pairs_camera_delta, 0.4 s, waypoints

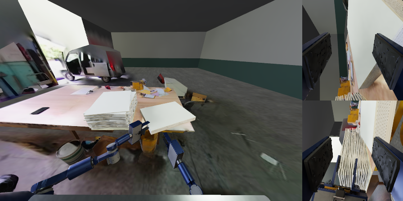R 105 271 629, -31 -45 83, 0 88 48, 46. L -31 208 711, 65 -19 73, -12 93 35, 47. Base. Camera 640, 0 -88 -47

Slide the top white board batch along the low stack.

R: position x=-4 y=+9 z=+13 rotation rx=-0.3 ry=+0.0 rz=+0.6 grip=-1 | L: position x=+1 y=+8 z=+8 rotation rx=+0.4 ry=+0.8 rz=+0.2 grip=-1
